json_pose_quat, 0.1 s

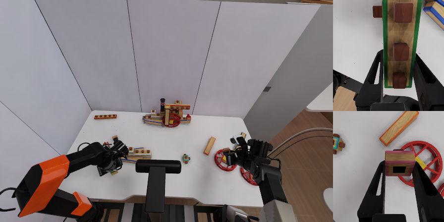R 238 -330 182, 68 18 -71, 25 -97 0, 31. L 178 246 80, 22 13 -97, 54 -84 2, 31. Camera -100 -13 808, 70 -1 -72, 3 -100 4
{"right": {"position": [0.238, -0.330, 0.182], "rotation": [0.048, -0.916, -0.117, -0.380], "gripper": 0.031}, "left": {"position": [0.178, 0.246, 0.080], "rotation": [0.029, -0.951, -0.282, -0.126], "gripper": 0.031}}

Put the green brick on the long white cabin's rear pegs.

{"right": {"rotation": [0.047, -0.917, -0.117, -0.380], "gripper": 0.000}, "left": {"position": [0.178, 0.247, 0.080], "gripper": 0.000}}
